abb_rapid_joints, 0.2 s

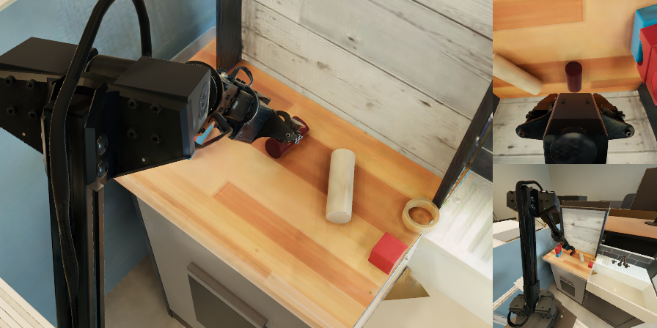R joints 26 26 24 -70 16 -84, 379 129 72, 60 -4 -80, 9 100 2, 47. Camera 9 -132 657, 43 35 -83, 64 -77 0
MoveAbsJ [26.0,25.8,24.0,-70.3,16.5,-84.2], vmax, fine, tool0;
g_MoveTo 47.1;

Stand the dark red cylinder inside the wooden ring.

MoveAbsJ [25.7,27.8,23.6,-71.8,15.6,-83.9], vmax, fine, tool0;
g_MoveTo 47.8;
